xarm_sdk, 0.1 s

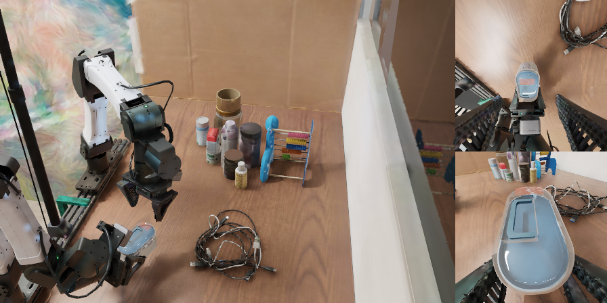R 224 -79 60, 39 81 -45, 90 -44 -1, 56. L 258 -24 171, -6 -14 -99, 90 -44 1, 77. Camera 579 -765 914, -13 80 -59, 99 17 0
right.set_servo_cartesian([224.2, -79.1, 59.9, -178.6, -63.2, 62.8])
right.set_gripper_position(517)
left.set_servo_cartesian([258.3, -24.0, 171.0, 179.6, 8.9, 64.0])
left.set_gripper_position(711)

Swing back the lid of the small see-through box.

right.set_servo_cartesian([224.2, -79.1, 59.9, -178.4, -63.2, 62.8])
right.set_gripper_position(425)
left.set_servo_cartesian([243.6, -35.9, 140.0, 176.1, 6.9, 63.3])
left.set_gripper_position(703)
